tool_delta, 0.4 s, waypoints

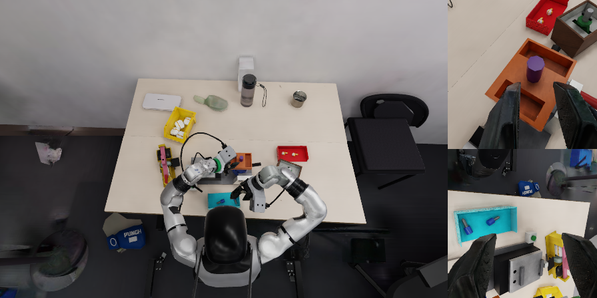R 40 823 174, -56 77 -29, -80 -60 -4, 56. L 37 872 345, 71 57 41, 50 0 -87, 28. Camera 1058, -1 91 41, 100 2 0

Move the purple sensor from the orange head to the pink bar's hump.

R500500500500500500501 L500499535499500500501
